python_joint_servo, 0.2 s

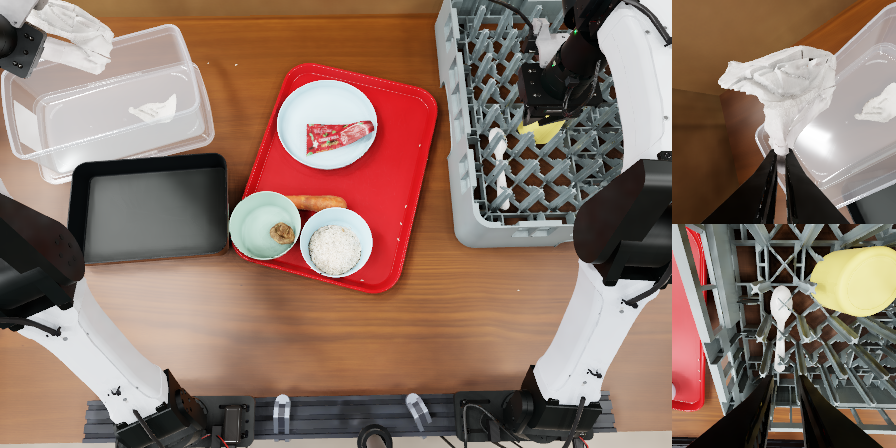R joints -4 129 126 -87 0 -5, 432 -284 160, -2 0 -100, -1 -100 0, 22. L joints 23 126 128 -55 2 50, 523 466 239, 57 20 -80, -33 -84 -44, 9. Camera 66 30 789, 30 -1 -95, -2 -100 0
right.servo_j([-0.076, 2.253, 2.208, -1.525, 0.008, -0.090])
right.gripper.move(0.022)
left.servo_j([0.408, 2.199, 2.230, -0.953, 0.035, 0.874])
left.gripper.move(0.009)

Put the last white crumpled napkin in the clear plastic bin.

left.servo_j([0.428, 2.284, 2.190, -0.921, 0.052, 0.883])
left.gripper.move(0.003)
